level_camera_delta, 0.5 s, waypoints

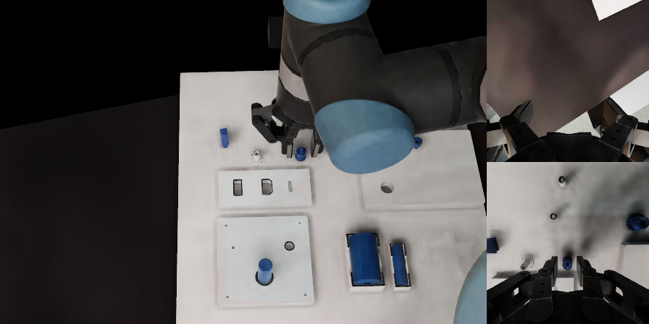R 74 753 428, -1 100 0, 100 0 3, 25. L -244 481 63, 2 100 0, 92 -2 -39, 85. Camera 789, 0 88 47, 100 0 0

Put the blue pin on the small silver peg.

R500502498499500500475
